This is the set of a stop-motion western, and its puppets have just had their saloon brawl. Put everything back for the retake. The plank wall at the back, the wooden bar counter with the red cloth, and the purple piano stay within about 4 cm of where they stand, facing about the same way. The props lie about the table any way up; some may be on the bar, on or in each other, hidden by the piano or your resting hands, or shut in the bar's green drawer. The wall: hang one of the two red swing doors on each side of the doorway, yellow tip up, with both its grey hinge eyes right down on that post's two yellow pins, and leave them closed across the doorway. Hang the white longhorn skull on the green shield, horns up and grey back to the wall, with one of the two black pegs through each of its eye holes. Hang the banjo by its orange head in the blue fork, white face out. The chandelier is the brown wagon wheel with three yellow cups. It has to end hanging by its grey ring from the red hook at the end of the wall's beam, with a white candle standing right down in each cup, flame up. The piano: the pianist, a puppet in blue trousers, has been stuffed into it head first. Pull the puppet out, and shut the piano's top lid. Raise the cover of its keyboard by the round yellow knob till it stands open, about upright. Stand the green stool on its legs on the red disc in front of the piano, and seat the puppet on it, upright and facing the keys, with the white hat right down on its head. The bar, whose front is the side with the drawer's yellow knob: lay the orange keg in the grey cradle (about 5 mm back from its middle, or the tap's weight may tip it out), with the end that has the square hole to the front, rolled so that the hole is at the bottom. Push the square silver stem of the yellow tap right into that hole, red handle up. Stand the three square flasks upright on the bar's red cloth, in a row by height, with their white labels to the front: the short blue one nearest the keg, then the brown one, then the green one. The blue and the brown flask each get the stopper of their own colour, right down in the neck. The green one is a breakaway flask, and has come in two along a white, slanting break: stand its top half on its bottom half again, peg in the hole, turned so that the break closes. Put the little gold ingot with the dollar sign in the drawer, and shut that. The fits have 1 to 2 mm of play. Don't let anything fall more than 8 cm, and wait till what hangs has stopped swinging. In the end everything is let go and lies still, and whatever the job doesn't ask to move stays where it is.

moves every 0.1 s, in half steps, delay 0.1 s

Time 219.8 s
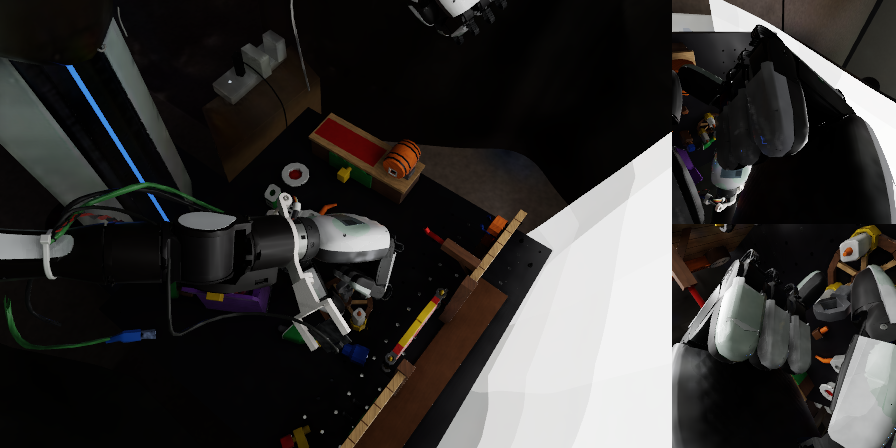C561 R507652305501600500413501451021 L535610390482598510574520435000

R497516512
R497516512
R497514512
R497514512
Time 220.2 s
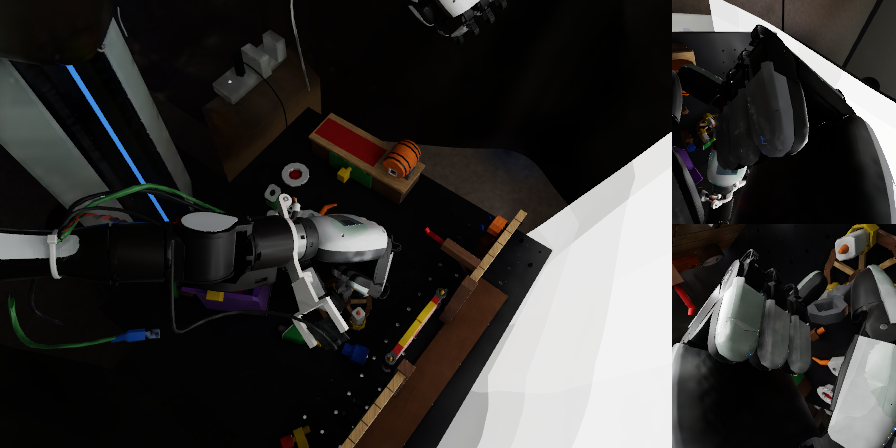C561 R506655307501600500413501451021 L535610390482598510574520435000

R498510507
R500504503
hold
hold
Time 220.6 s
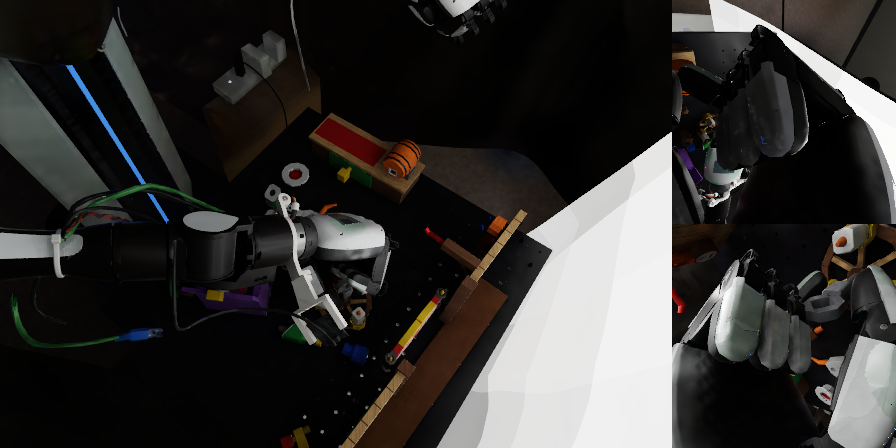C561 R506656308501600500413501451021 L535610390482598510574520435000

R498502501498500501477
R498502501498500501477
R501500502500500500488
R501500502500500500490
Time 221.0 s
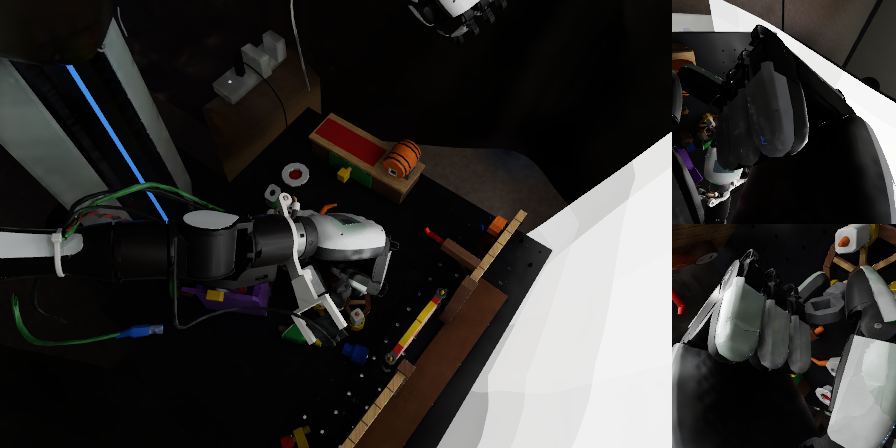C561 R506656308501600500413500451014 L535610390482598510574520435000

R500500500500498500490
R501500502500498500490
hold
hold
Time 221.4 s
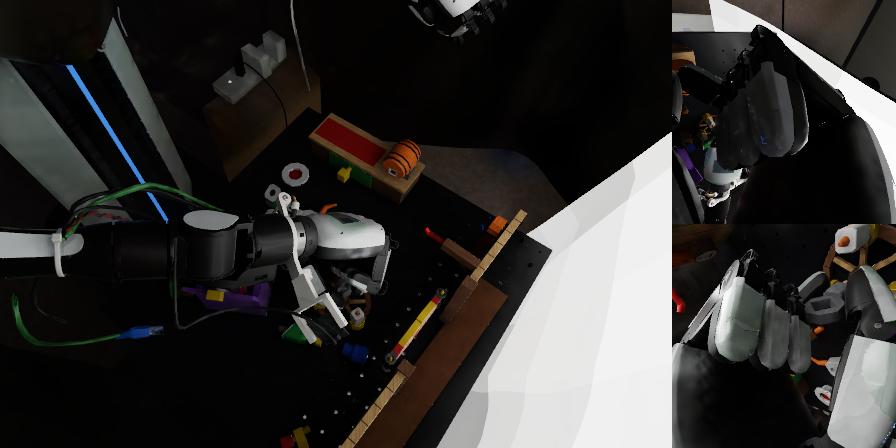C561 R506656308501600499413500451014 L535610390482598510574520435000

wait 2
R498492501
R497484502
R497474500
R500462500
